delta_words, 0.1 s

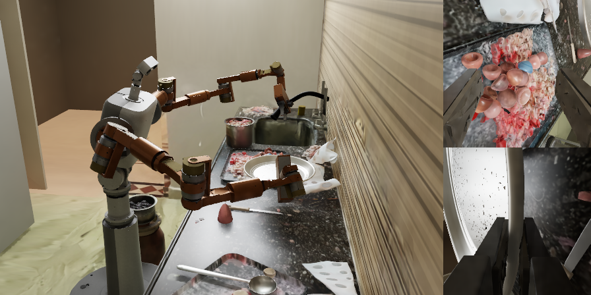R 221 680 1463, 3 56 83, 3 83 -56, 5. L 320 605 2131, -1 61 -80, -40 -73 -55, 38. Camera 817, 0 34 94, 100 0 0

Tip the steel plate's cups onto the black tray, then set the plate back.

R left 8 down 4 near 67 ccw 1 close 5 L close 1
